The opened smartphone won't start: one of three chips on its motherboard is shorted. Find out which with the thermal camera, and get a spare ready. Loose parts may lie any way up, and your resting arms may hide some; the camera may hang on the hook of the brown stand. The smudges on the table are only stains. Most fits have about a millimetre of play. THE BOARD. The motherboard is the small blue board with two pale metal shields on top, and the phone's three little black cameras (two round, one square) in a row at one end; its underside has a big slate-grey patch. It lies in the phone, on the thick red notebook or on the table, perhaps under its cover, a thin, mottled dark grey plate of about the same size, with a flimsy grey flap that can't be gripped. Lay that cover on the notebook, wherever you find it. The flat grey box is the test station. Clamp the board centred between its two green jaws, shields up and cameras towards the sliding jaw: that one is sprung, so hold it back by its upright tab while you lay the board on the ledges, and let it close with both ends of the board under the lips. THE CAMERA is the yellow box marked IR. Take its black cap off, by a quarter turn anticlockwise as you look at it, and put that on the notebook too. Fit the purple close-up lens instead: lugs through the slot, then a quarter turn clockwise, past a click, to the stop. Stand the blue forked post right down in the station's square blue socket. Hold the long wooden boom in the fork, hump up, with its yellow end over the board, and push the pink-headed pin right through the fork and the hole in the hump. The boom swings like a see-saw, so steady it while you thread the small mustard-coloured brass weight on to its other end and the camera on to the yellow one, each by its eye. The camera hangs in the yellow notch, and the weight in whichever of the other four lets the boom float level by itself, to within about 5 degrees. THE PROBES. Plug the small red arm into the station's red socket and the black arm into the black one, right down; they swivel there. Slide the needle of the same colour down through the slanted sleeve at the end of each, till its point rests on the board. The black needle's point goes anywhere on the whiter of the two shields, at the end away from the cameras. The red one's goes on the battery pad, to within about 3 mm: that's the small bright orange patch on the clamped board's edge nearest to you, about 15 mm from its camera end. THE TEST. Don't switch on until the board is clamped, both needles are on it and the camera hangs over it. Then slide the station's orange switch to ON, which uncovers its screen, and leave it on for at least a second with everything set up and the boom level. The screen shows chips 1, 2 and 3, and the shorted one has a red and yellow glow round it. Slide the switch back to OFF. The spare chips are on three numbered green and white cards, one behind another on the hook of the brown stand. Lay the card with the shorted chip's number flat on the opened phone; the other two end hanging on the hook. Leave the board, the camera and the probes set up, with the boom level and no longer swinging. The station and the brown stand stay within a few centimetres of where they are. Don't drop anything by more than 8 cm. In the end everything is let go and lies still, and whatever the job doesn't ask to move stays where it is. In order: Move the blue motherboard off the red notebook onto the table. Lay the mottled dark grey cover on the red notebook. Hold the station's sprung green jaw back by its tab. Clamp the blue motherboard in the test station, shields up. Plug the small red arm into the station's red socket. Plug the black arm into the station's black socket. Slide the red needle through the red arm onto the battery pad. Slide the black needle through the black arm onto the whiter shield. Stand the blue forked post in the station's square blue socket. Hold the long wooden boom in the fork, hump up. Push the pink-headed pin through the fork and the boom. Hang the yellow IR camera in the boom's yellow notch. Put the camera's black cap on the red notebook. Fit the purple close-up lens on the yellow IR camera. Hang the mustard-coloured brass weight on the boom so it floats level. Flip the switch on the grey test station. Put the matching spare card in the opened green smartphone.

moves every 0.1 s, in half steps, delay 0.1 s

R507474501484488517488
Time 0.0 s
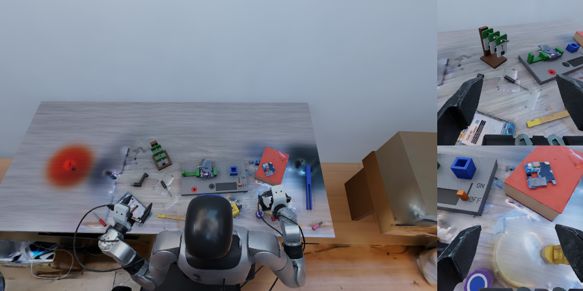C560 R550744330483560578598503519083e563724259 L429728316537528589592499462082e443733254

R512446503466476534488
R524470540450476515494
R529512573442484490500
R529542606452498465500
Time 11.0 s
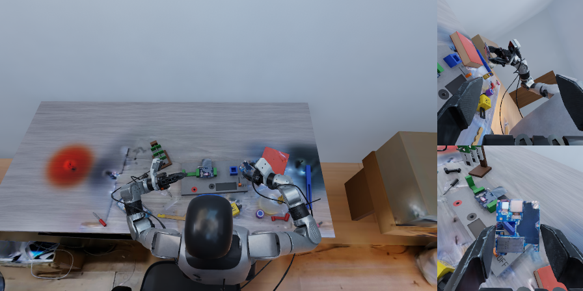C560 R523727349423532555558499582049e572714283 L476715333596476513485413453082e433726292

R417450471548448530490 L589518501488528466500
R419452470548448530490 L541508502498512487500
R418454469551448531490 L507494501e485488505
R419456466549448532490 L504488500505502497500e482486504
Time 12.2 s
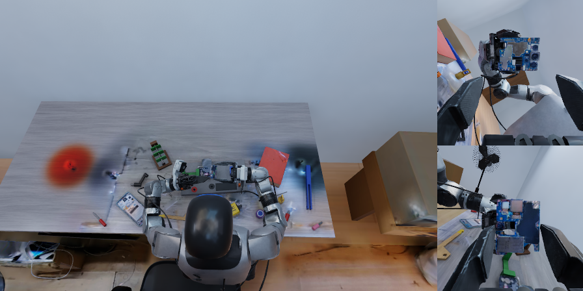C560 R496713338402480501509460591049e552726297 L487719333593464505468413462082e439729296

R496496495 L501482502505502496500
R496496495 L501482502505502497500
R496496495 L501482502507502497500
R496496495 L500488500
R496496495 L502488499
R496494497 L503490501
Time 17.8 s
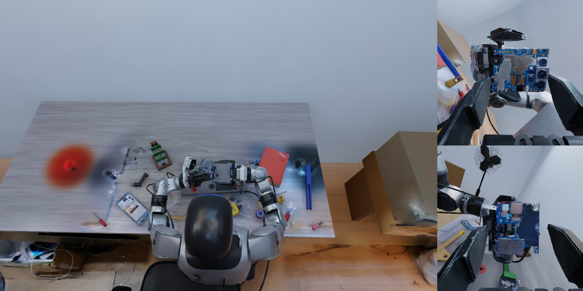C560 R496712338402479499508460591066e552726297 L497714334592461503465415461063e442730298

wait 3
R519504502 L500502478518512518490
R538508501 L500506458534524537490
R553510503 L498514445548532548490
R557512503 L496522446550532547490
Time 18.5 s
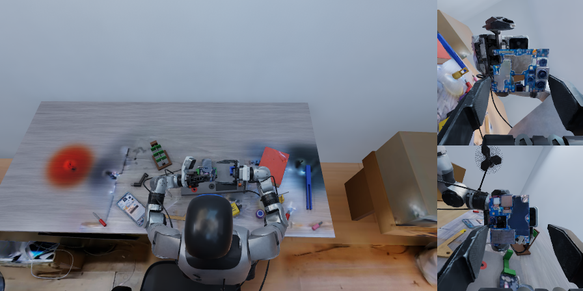C560 R499713338402479499507459591066e553725298 L496715330596474491473416453063e439727300

R522542541488506475500 L492532455553530545490
R487572578477512447500 L488536461557530544490
R460596586472512425500e490444567 L485544469559530543490
R459606576469512417500 L482548473559530540490
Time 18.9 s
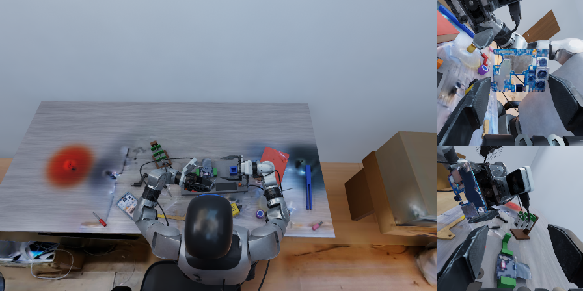C560 R500720348400503503502465594066e553720304 L492722322594512467483432429063e433718303

R465604552472512416500 L481552478559532540490
R469598537472514416500 L480554481561532539490
R479586521475514417500 L480556487560534537490
R484574512477514416500 L478558491560534537490e485464505
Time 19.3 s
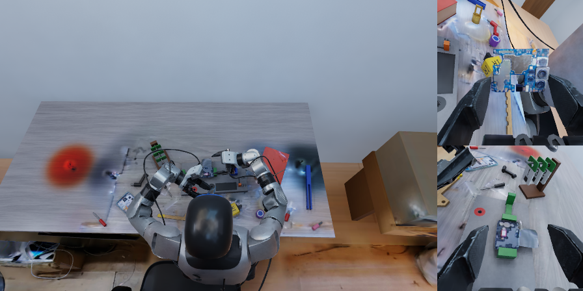C560 R493733355411545505494479598066e549711313 L489730319581541459481452414063e430713304

R493568503477514416500 L479562497559536536490e489464510
R503562501477518416500 L479564499558540536490
R514546502484516443500 L487566500555544536490
R521528506491512473500 L486566507555544536490
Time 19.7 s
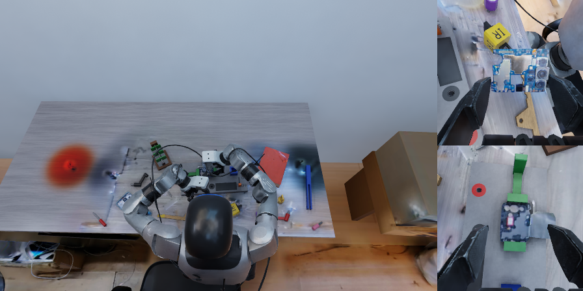C560 R488743355445583500494496600066e540703319 L484742318556574461463480409063e429708306

R517510507498506492500 L489566510554546534490
R507502505 L492566515552548535490
R504502505 L500564518550550534490e534486537
R504500505 L505562520547552533490e542486542
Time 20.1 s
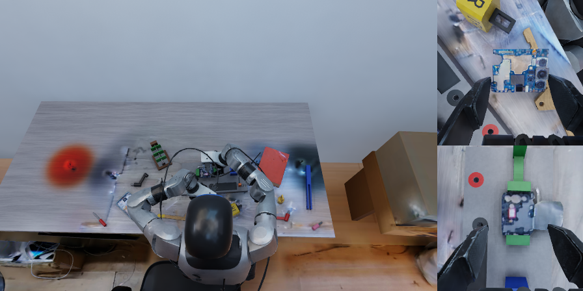C560 R490744355447585500496498600066e538702320 L484752320528592473438496421063e433707310

R504500505 L503554514530534521490
R504500505 L499546512516514510490
R504500505 L496538515508500503490
R504500505 L501534515
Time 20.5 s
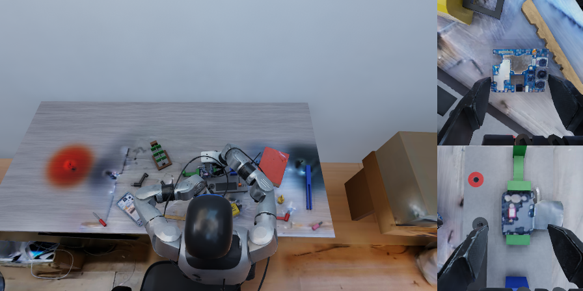C560 R490744355447585500496498600066e538702320 L484759321516597480427498432063e437707314

R504500505 L500520513
R504500505 L500508513
R502500504 L502500513
L500500513
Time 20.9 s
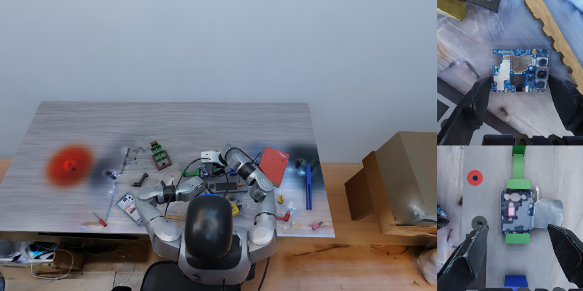C560 R491744356448586501497497600066e538702320 L484763321515597480427498432063e438708314

L500500513
L500500513
L500500513
L500500513
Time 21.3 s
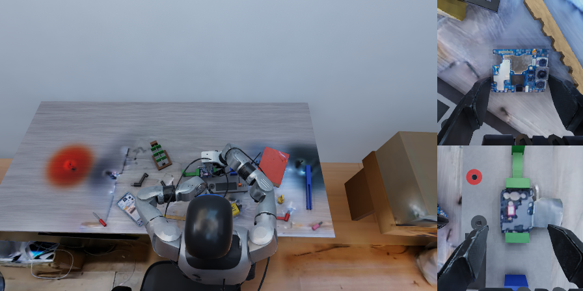C560 R491744356448586501497497600066e538702320 L484763321516597480426498432063e438708314

L500500513
L499500512
L501500511
L499500512
L499500512
L501500511504496498514
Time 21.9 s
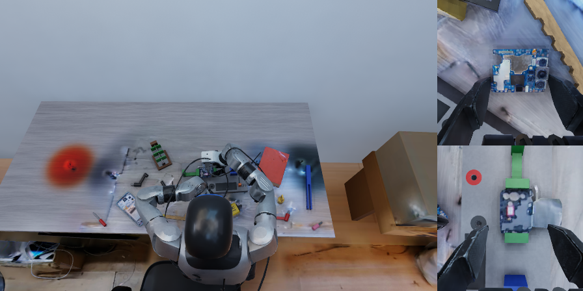C560 R491744356448585501497497600066e538702320 L484763322516597480426498433063e438708314

L501500511504496498514
L499500512504496498512
L500500509
L500498509
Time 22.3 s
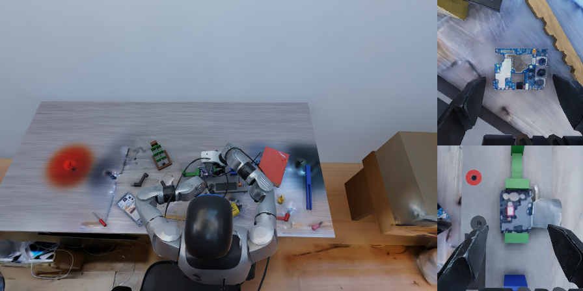C560 R491744356448585501497497600066e538702320 L484763322516597481426499432075e438708313

L500498509
L500498509
L500498509
L500498509
L499500507
L500500504
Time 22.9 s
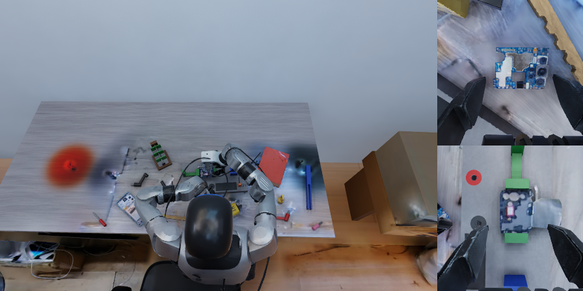C560 R491744356448585501497497600066e538702320 L484763322516597482427499431075e437708313

L500498504
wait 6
L497480504
L493462508
L492448506
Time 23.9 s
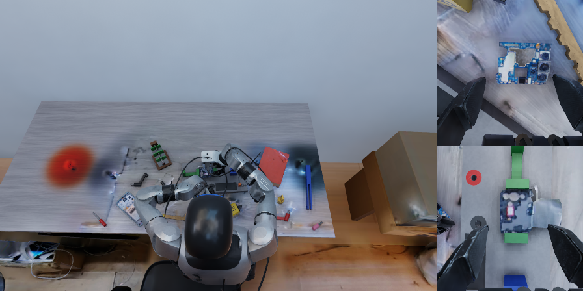C560 R491744356448585501497497600066e538702320 L483760325516597484428501431075e436707313

L495446503
L490464507501474488460
L483482511506448475460e451490459
L481492516510432466470e440500440
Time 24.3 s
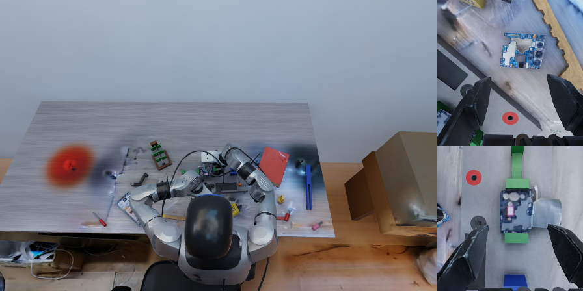C560 R491744356448585501497497600066e538702320 L480754326524596489439506421043e432704310

L486490518513432463489
L491490522518434460500
L489486528521434461500
L491484531523434460500
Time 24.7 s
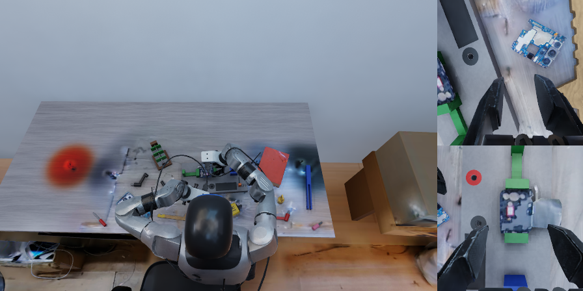C560 R491744356448585501497497600066e538702320 L476755327542590509475521406032e423704299

L489482532524434457500
L487482533524434457500
L489478537526436456500
L487478537526434456500e498536436
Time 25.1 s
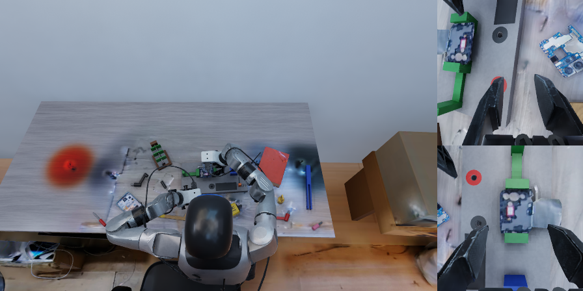C560 R491744356448585501497497600066e538702320 L473755330552576540521533408032e419706286

L483480537524434457500e507548437
L478480537524434457500
L474480539522434458500
L468486535520434459500
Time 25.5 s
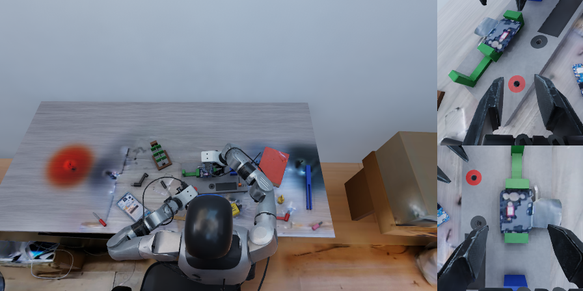C560 R491744356448585501497497600066e538702320 L472754336546555570564534431032e420715275

L467490532518434460500
L463494529517432461500
L462496527516432464500
L459498526514432464500
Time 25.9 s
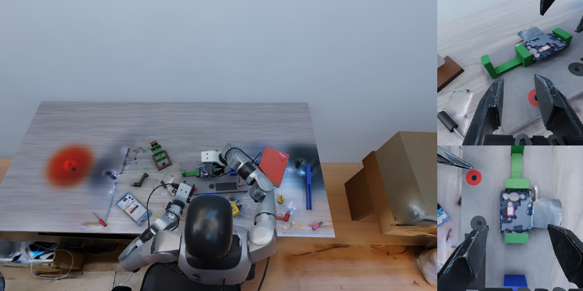C560 R491744356448585501497497600066e538702320 L467752344519535592595516475032e429727268

L459500525514432464500
L475502512507458479500
L489502501503482492500e527516491
L502502495e509504491
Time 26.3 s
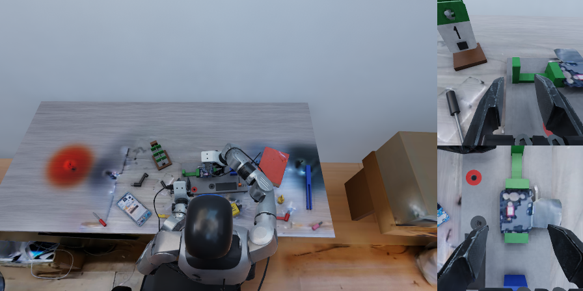C560 R491744356448585501497497600066e538702320 L462752348494528596600502505032e438734266

L508502494
L510502493
L512502492
L512502492
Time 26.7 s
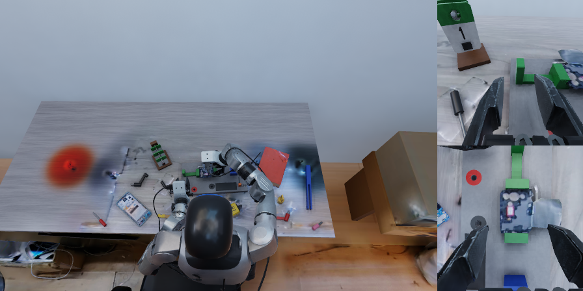C560 R491744356448585501497497600066e538702320 L462752348493528596600503506032e439734266

L512502492
L512502492
L512502492
L512502492
L513500494
L509500496
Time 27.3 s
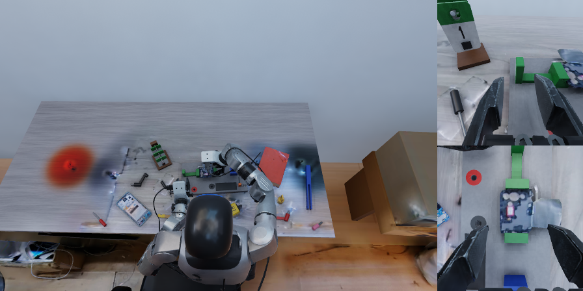C560 R491744356448585501497497600066e538702320 L463752348494528596600502506032e439734265

L505502497
L504502498
L504502498
L504502498
L504502498
L504502498
L504502498
L504502498
L504502498
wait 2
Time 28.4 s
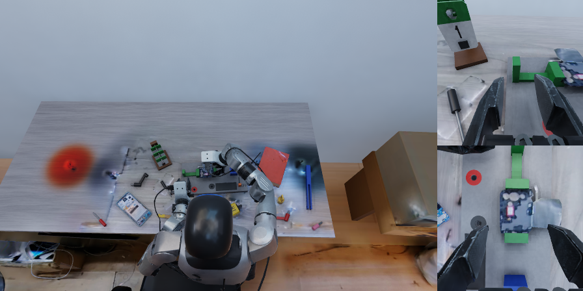C560 R491744356448585501497497600066e537703320 L463752347495529596600502505032e439735266

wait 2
R493512499499500498500 L497504512
R484524499498502496500 L494508525498500501500
R485530501 L491510531
R491528504 L490512529
R493524503 L492512524
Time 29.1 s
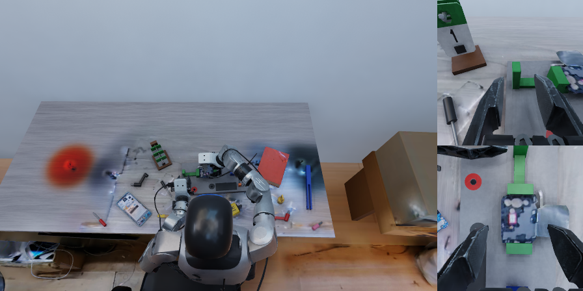C560 R488747355449586500497499600066e534703320 L463753351495528596600503504032e439735268

R496518502 L494508516
R498516501 L494506512
R499516498 L495504513
R497518499 L495504513
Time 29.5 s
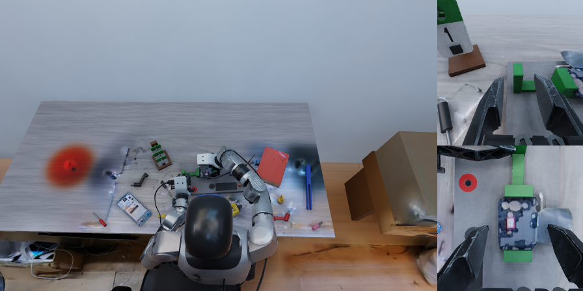C560 R486750356449586500497498600066e532704320 L463755354495529596600504504032e440736271

R499518498 L495502513
R499518498 L495500513
R499516498 L496500515
R499516498 L495502513
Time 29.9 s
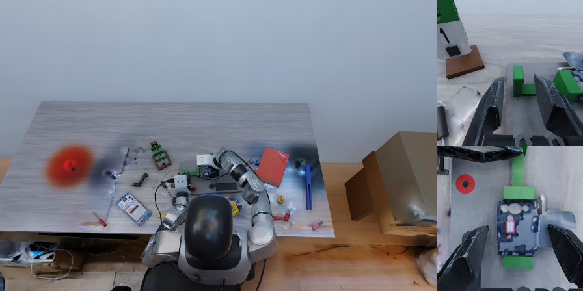C560 R485752356449586500497498600066e531705319 L463755356495529596600504504032e441736272

R502512499 L495500509
R504510498 L495498504
R504508498 L495496504
R503506496 L495496504
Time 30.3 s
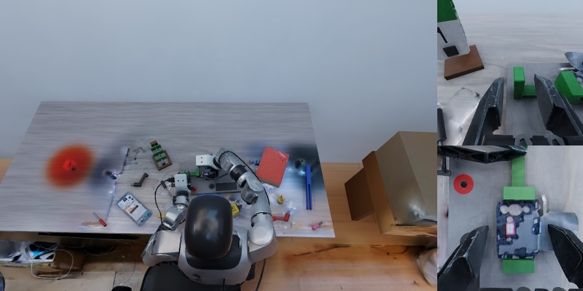C560 R485752356449586501498498600066e530705319 L462756356495529595600504504032e441736273

R503506496 L495496504
R503506496 L495496504
R504508498 L497496504
R504508498 L497498504
R504508498
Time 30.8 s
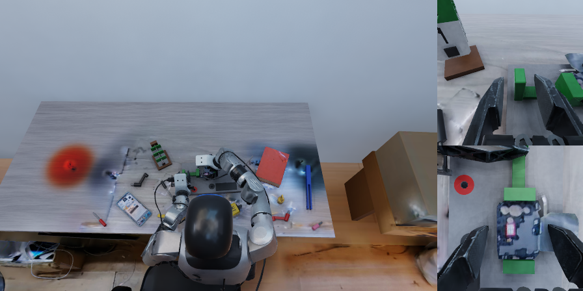C560 R485752356449586500498498600066e530705319 L462755357495529595600503505032e441736273

R504506498
R504506498
R504506498
R504506498
R504506498
R503506496
R504504498
R502504499
R502504499
R502504499
hold
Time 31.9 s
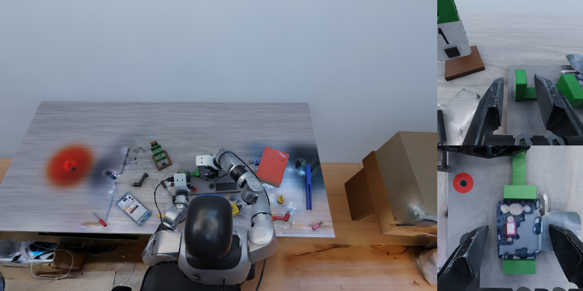C560 R485753356449586500498498600066e530705319 L462755357495529596600503505032e441736273

R502502499499500498460 L500500500500498500467
R502502499499500498460 L500500500501498502467
R502502499499500498460 L500500500500500500482
R502502499499500498460 L499502498500500500489
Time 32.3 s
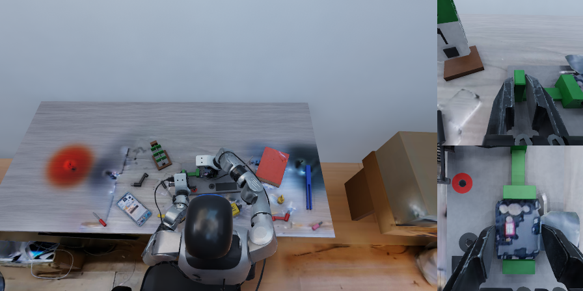C560 R485753356449586501498498600049e530705319 L462755357495529596600502505011e441736273

R502502499499498498460 L499502498500500500489
R502502499500500500460 L499500498501498502489
hold
hold
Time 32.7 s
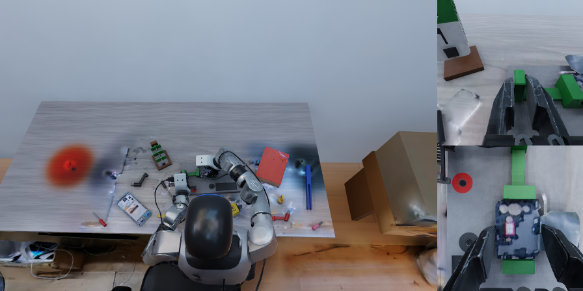C560 R485753356449586500497498600049e529705319 L462755357495529596600502505011e441736273

hold
hold
R499502498 L495502498
L490502498
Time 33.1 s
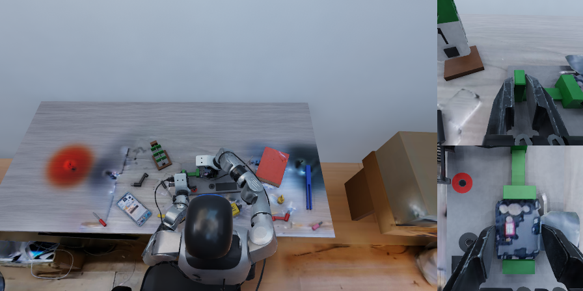C560 R485753356449586501498498600049e530705319 L462755357494529596600502505011e441736273

R497502499 L490502498
R496502497 L486502498
R495502498 L484502499
R497502499 L484502499
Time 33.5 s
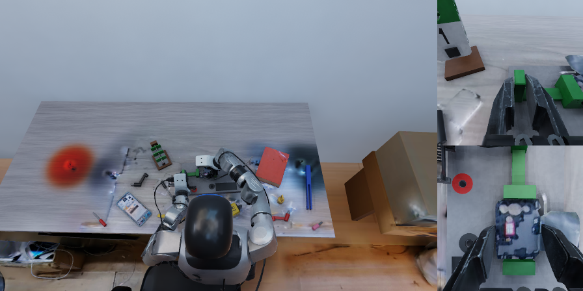C560 R485753356449586501497498600049e530705319 L462755357495528596600502505011e441736273

R497502499 L488502499
L490502498
L491502500
L491502500
L490502498
L491502500
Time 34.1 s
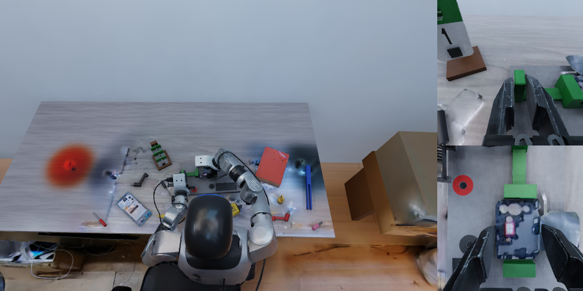C560 R484753355449586500497498600049e529705319 L461755357495528596600502505011e440736273

L491502500
L491502500
L491502500
L491502500
L493502499
L495502498
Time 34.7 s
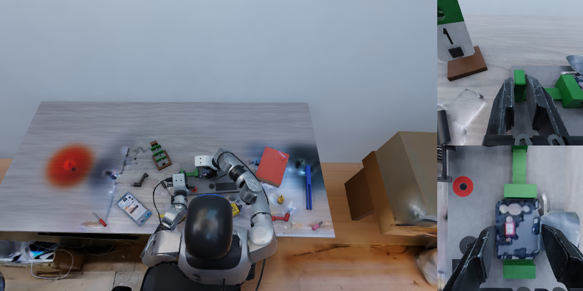C560 R484753355449586500497498600049e529705319 L461755357495528596600502505011e440736273

R504500500 L496502500
R504500500 L496502500
L496502500
L496500500
L496502500
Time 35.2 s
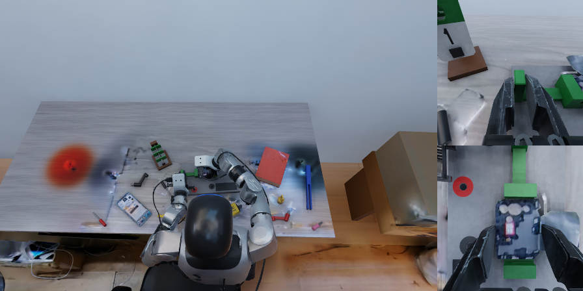C560 R484753355449586501498498600049e529705319 L461755357495528596600502505011e440736273

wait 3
R501498502 L499502498
R501494502 L500502500
R501492502
R500490500
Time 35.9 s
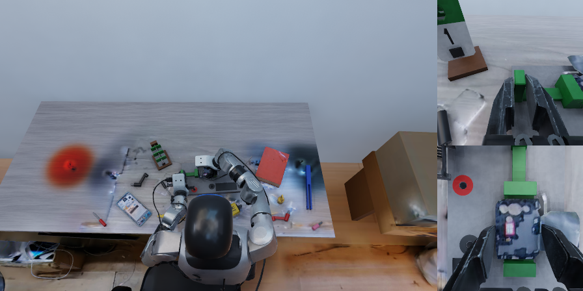C560 R485753355450586501498498600049e529705319 L461755357495528596600502505011e440736273

R498486501
R496484502
R495484503
R495484503
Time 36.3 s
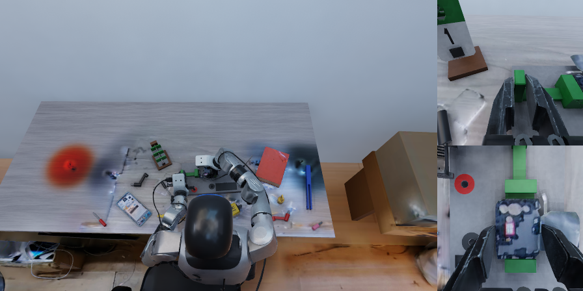C560 R485752355450587500498499600049e530705319 L461755357495528596600502505011e440736273

R495476504
R495468504
R498466505
R499464507
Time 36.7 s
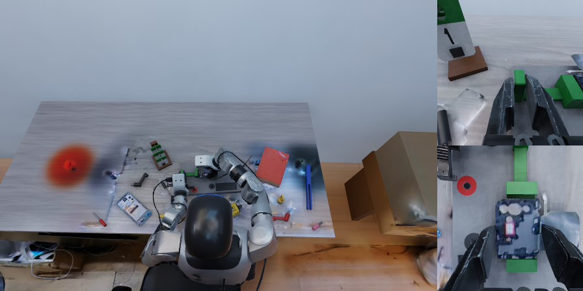C560 R485751355450587500498499600049e531704319 L461755357494528596600502505011e440736273

R499466507
R500466509
R500466509
R500466509
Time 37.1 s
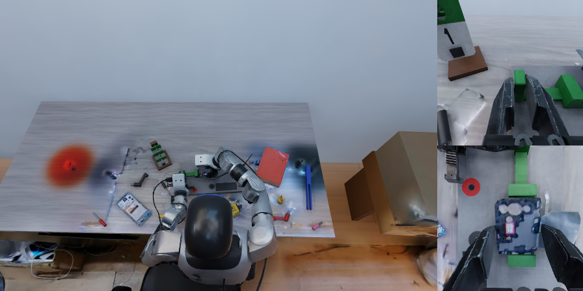C560 R485749354451587499498499600049e531704320 L461755357494528596600502505011e440736273

R500468509
R498472510
R496476511
R496478511
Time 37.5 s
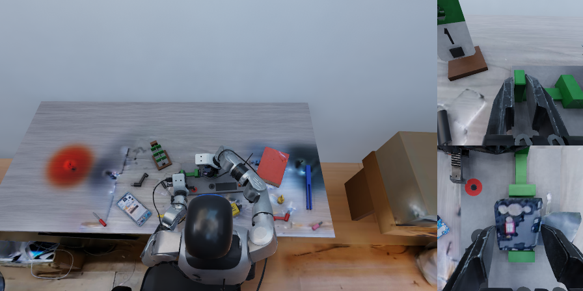C560 R485748354451587499498500600049e532703320 L461755357494528596600502505011e440736273

R496478511
R496478511
R496478511
R495484509
R494488505
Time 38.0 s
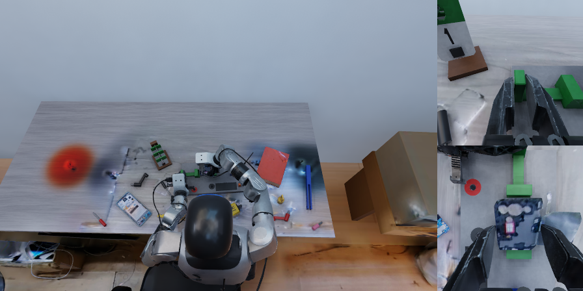C560 R486746355451587500498499600049e533702320 L461755357494528596600502505011e440736273

R495490503
R495490503
R495490503
R495490503
R495490503
R495490503
R492492502
R492492502
R492490502
R492490502
R492492502
R492490502
R492490502
R492492502
R492492502
R492490502
R492490502
R540492505497518508490
R590494507494538514490
R620492509494550516490
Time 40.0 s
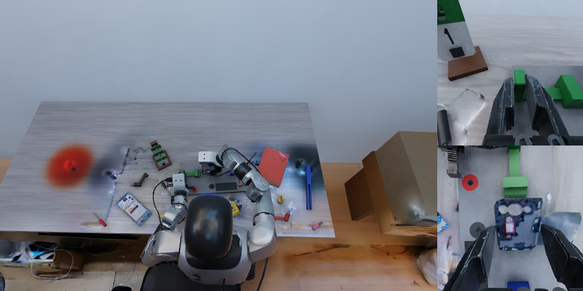C560 R495747357449586504511502599049e539704318 L461755357494528596600502505011e440736273

R609488505497548517490
R606484508501550515490
R638494518498560505490
R671502526497570495490 L493502499
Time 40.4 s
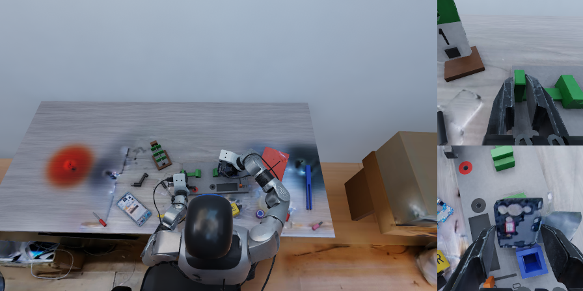C560 R508743355438577512529509595049e555707311 L463755357498529596600501502011e440736273

R692514534499578485490 L484500499499494503490
R648498517502560495463 L484500499499494503490
R615486518508548498483 L486500498
R631490519508550494500 L486502498
